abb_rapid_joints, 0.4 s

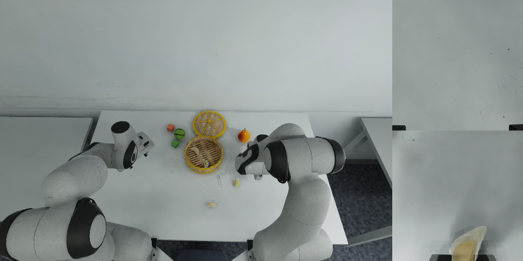R joints 5 22 -1 -147 4 169 -51, 434 -279 28, 0 1 -100, 99 11 0, 15. L joints -11 -20 13 -159 7 139 -4, 372 313 211, 0 0 -100, 72 -69 0, 78. Camera -115 1 1185, 56 3 -83, 2 -100 -2
T_ROB_R: MoveAbsJ [4.8,22.0,-1.3,-147.3,3.7,169.0,-51.4], vmax, fine, tool0;
T_ROB_R: g_MoveTo 15.3;
T_ROB_L: MoveAbsJ [-10.7,-20.0,13.3,-159.1,6.7,139.4,-4.3], vmax, fine, tool0;
T_ROB_L: g_MoveTo 78.0;

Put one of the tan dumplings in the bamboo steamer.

T_ROB_R: MoveAbsJ [7.9,14.5,-1.7,-147.5,2.1,161.7,-50.4], vmax, fine, tool0;
T_ROB_R: g_MoveTo 9.5;
